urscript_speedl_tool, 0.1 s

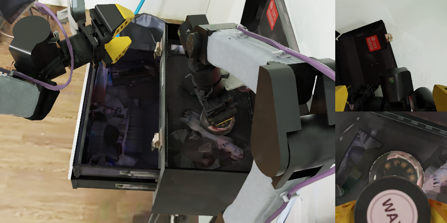R 202 618 463, 39 90 18, 35 3 -94, 59. L -17 461 508, 82 -13 56, 2 -97 -26, 83. Camera 700, 11 82 57, 99 -14 0

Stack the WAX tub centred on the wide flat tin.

speedl(in_tool([-0.023, 0.001, 0.034, 0.00, 0.00, 0.00]), a=5) # right
rq_move(130) # right
speedl(in_tool([0.000, 0.000, 0.000, 0.00, 0.00, 0.00]), a=5) # left
rq_move(25) # left
